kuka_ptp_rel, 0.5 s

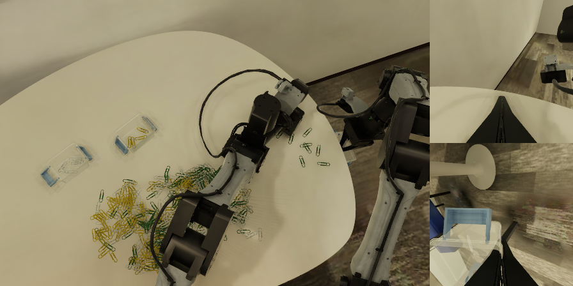R joints -36 145 103 -69 -22 -39, 340 -403 -69, -4 50 -86, -4 -86 -50, 2. L joints -47 162 124 19 12 6, 472 -324 15, 48 -81 -32, -86 -50 -2, 0. Camera 16 50 1100, 35 -13 -93, -35 -94 0

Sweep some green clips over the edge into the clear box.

R: PTP_REL {A1 0.00, A2 0.00, A3 0.00, A4 -0.05, A5 0.00, A6 0.00}
R: GRIP(0.0)
L: PTP_REL {A1 -4.98, A2 -0.99, A3 -2.20, A4 1.47, A5 -10.16, A6 -4.12}
